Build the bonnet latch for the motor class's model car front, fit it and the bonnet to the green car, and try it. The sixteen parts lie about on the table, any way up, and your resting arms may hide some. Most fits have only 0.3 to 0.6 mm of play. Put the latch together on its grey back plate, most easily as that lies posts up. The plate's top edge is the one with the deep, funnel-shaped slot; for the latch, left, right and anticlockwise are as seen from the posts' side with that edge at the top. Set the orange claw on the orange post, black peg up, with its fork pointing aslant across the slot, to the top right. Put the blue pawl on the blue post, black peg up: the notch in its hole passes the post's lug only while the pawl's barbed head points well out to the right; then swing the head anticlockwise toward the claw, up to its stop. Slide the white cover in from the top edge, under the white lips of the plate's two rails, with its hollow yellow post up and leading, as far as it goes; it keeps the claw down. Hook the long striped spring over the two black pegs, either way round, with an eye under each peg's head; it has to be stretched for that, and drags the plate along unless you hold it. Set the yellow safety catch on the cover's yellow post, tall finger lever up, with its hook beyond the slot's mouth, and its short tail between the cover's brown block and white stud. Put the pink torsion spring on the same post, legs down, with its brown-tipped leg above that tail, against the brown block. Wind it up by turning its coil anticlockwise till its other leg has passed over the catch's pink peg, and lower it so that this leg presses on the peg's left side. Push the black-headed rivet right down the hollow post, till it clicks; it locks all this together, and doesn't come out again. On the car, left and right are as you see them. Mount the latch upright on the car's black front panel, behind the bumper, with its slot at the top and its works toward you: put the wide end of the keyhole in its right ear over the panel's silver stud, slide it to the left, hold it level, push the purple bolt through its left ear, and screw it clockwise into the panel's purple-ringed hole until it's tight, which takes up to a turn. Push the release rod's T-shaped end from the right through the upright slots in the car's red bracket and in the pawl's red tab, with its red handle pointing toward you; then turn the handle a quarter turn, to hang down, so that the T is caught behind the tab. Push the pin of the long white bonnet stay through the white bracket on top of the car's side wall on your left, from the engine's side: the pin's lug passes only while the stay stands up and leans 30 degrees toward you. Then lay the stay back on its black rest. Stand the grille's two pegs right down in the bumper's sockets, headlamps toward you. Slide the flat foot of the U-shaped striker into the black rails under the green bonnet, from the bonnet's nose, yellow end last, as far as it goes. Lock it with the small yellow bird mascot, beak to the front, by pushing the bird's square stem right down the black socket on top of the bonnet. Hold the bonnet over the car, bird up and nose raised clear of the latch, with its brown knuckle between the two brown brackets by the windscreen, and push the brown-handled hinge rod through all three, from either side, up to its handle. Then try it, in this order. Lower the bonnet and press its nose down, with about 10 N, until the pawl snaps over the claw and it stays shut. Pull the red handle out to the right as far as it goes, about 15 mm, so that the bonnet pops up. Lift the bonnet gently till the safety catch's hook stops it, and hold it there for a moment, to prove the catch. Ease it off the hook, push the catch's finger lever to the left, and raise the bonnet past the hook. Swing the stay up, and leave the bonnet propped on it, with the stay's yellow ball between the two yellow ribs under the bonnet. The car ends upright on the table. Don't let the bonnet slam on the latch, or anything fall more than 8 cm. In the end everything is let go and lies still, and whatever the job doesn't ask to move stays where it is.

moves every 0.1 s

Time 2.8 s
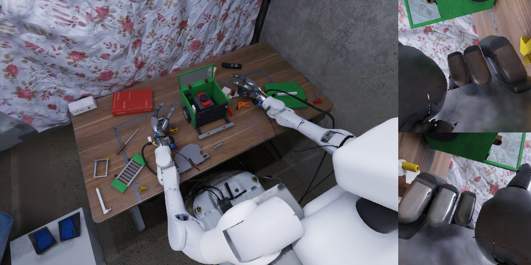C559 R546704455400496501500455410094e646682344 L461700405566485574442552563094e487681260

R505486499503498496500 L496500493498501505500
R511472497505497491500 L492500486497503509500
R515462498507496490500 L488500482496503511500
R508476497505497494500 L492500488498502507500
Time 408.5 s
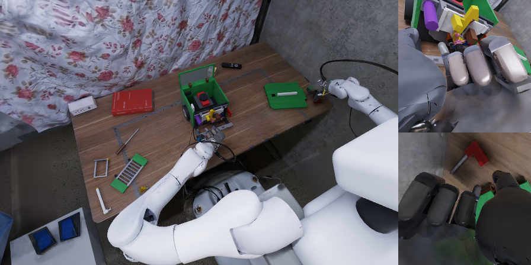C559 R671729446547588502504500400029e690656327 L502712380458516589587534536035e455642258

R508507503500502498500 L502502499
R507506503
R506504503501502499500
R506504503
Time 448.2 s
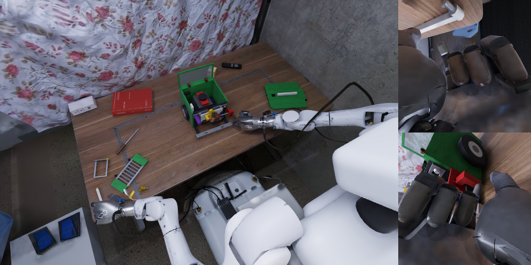C559 R554729414462518591592501539022e675652355 L390730298457585530421481441031e498678225

L494504498499498501500
L494504497
L495504499499499501500
L495504498498498501500
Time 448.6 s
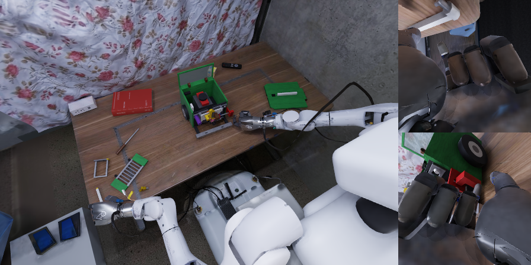C559 R554729414462518591592501539022e675652355 L387731296455585528423479440031e497678226

L497503499
L499502501
hold
hold
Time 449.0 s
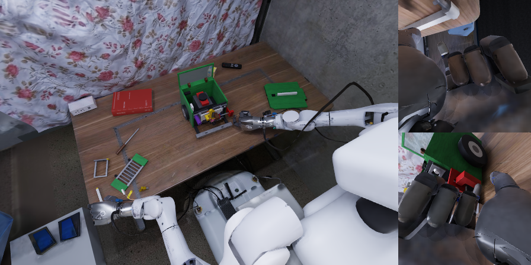C559 R554729414462518591592501539022e675652355 L387732297455585527424478439031e497679228

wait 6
L498506502
L496510504501501500500
L496511506
L496509504
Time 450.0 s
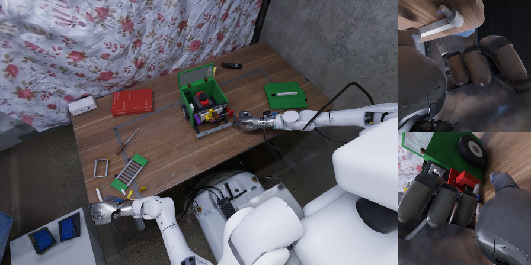C559 R554729414462518591592501539022e675652355 L385736298455585528423479440031e497679230

L497506504
L497505503
L497505503
L497506503e503504507
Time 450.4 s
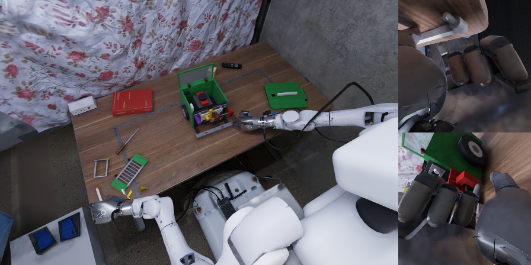C559 R554729414462518591592501539022e675652355 L384738299455585528423479440031e496680232

L497504503e504504506
L499502501
L500502499
L500503499501500499483
